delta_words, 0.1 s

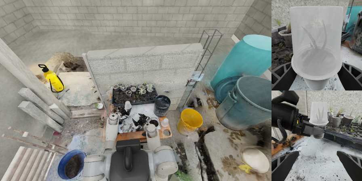R -25 1107 565, -59 34 73, 77 -1 63, 81. L -109 1110 686, 56 35 75, 80 -1 -59, 62. Camera 1249, -2 77 64, 100 2 0

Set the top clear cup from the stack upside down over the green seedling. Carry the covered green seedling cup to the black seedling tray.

R right 0 tipaway 0 open 1 L left 20 up 16 away 40 ccw 7 close 2
